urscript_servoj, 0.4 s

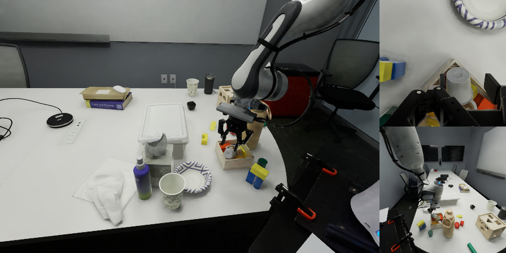R joints -30 33 21 -137 13 162 55, 454 -19 116, -4 28 -96, 99 14 0, 54. Camera 178 515 605, 56 -60 -57, -71 -71 4
servoj([-0.5317, 0.5683, 0.3640, -2.3966, 0.2227, 2.8346, 0.9656])
rq_move(99)

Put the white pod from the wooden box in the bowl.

servoj([-0.5178, 0.6395, 0.3443, -2.3631, 0.2048, 2.8584, 0.9449])
rq_move(100)
